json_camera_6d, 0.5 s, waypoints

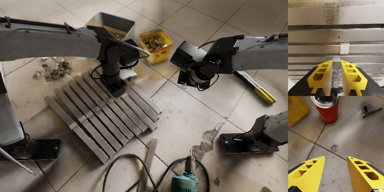R 192 -65 569, 12 3 99, 97 21 -12, 50. L -118 -14 575, -6 53 85, 67 65 -35, 16. Camera 547, 1 -49 -87
{"right": {"position": [0.192, -0.065, 0.569], "rotation": [0.209, -0.978, 0.003, 0.971, 0.207, -0.123], "gripper": 0.050}, "left": {"position": [-0.118, -0.014, 0.575], "rotation": [0.736, -0.550, 0.393, 0.674, 0.649, -0.353], "gripper": 0.016}}

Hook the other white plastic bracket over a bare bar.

{"right": {"position": [0.201, -0.057, 0.603], "rotation": [0.307, -0.951, -0.031, 0.935, 0.308, -0.178], "gripper": 0.051}, "left": {"position": [-0.118, -0.017, 0.570], "rotation": [0.737, -0.560, 0.377, 0.674, 0.648, -0.355], "gripper": 0.000}}
